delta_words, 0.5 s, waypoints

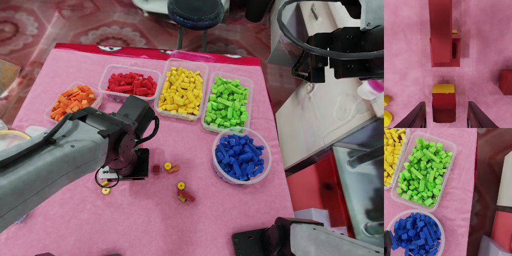R 256 247 253, -6 88 48, 99 0 13, 98. L -106 522 129, 1 100 0, 100 -1 6, 35. Camera 560, 8 89 45, 100 -9 0

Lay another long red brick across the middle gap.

R tipaway 0 L right 35 up 62 near 10 tipaway 2 cw 24 tipright 1 close 9
